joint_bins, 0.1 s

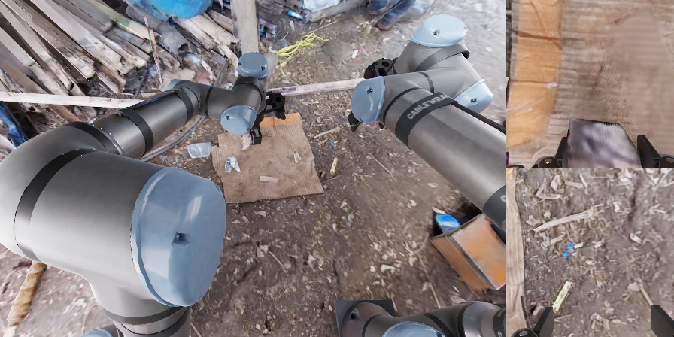R joints -81 -101 -103 -66 90 3, 551 -350 153, 0 0 -100, 11 -99 0, 88. L joints -106 -125 -89 -56 90 61, 610 -6 30, 0 0 -100, -98 -22 0, 64. Camera 148 7 748, 42 -1 -91, -2 -100 0

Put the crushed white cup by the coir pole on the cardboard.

128 128 128 128 128 128 254 128 128 128 128 128 128 69
